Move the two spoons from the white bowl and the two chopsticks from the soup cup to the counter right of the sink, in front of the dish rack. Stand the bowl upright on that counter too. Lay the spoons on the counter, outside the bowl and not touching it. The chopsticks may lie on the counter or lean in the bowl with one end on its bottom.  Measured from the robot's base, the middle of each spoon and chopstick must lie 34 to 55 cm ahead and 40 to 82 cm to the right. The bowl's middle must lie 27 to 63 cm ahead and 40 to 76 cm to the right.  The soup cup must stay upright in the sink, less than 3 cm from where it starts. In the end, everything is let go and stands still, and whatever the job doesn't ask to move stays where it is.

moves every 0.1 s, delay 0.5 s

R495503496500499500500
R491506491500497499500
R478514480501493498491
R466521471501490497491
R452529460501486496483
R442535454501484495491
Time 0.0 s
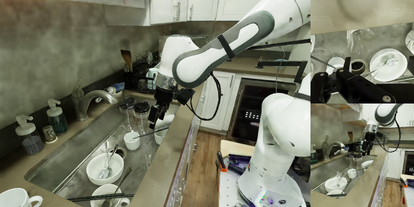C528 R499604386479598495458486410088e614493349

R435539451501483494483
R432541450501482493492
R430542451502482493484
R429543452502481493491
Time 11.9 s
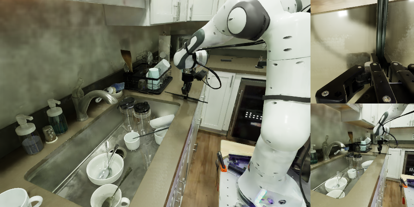C528 R549622488500600500451500413018e579502385

R463480411498512499500
R462492402498513499500
R464497401499513498500
R466497403500514499500
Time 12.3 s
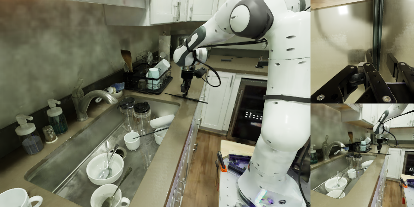C528 R546616487499600501450501413029e581501383

R467497407502514499500
R467497410502514499500
R467498412503514499500
R466498414503514499500
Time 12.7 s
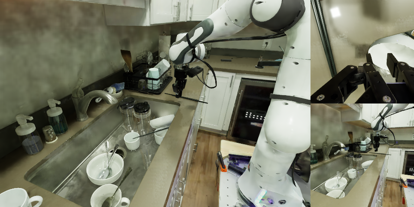C528 R532611466499600499441499419029e587496372

R464500417503514499500
R461502421503513499500
R454505427503513498500
R449509431503513498500
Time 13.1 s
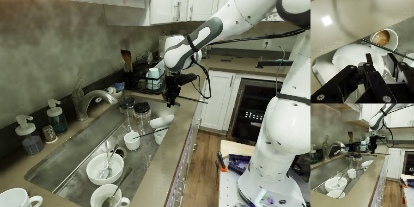C528 R518611439500600497430498428029e593493364

R440514439502512497500
R432518447502511496500
R423522457502511495500
R417526464502510494500
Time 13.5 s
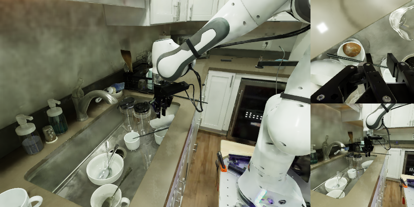C528 R504612414500600498422499438029e594493359

R414529471502509493500
R413530476503508491500
R414530478503507490500
R412529479504507490500
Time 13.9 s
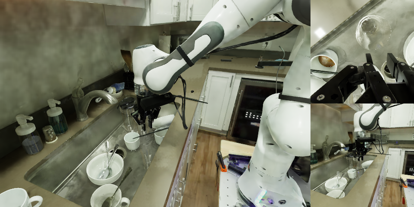C528 R487615394502600500416502446029e585494358

R412530479504507490500
R412531479504507490500
R422537483504505492500
R428542488505504494500
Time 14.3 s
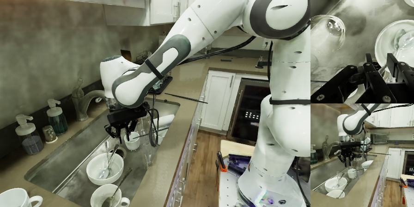C528 R462623382505600500412504453029e563503361

R445534496505503496500
R462528500505503497500
R478514504505502497500
R488501506505502498500
